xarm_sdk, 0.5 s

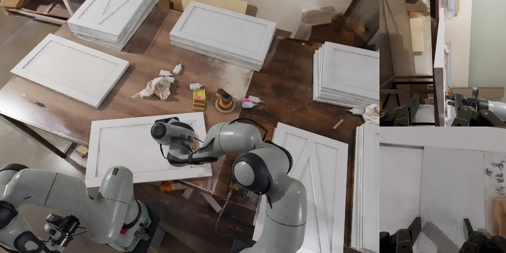R 426 257 35, 34 -1 -94, 45 -88 17, 65. L -3 542 7, 100 -10 0, 0 0 100, 56. Camera -43 -15 1203, 44 17 -88, 36 -93 0
right.set_servo_cartesian([425.9, 256.6, 35.2, 169.9, -16.9, 30.0])
right.set_gripper_position(630)
left.set_servo_cartesian([-3.2, 541.7, 7.1, 90.2, 0.1, 84.5])
left.set_gripper_position(538)

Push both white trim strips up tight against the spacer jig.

right.set_servo_cartesian([407.8, 229.6, 139.1, 180.2, -16.6, 26.8])
right.set_gripper_position(622)
left.set_servo_cartesian([-3.1, 541.5, 7.3, 90.2, 0.1, 84.5])
left.set_gripper_position(531)
